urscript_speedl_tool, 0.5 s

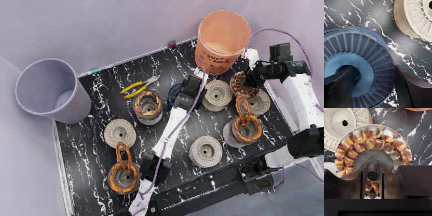R 382 858 406, -45 83 32, 61 2 80, 16. L 134 922 344, 28 82 50, 89 -2 -46, 59. Camera 1045, 0 95 31, 100 0 0

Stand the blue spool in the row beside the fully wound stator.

speedl(in_tool([0.000, 0.000, 0.000, 0.00, 0.00, 0.00]), a=5) # right
rq_move(255) # right
speedl(in_tool([-0.011, -0.001, 0.028, -0.01, -0.02, 0.01]), a=5) # left
rq_move(42) # left
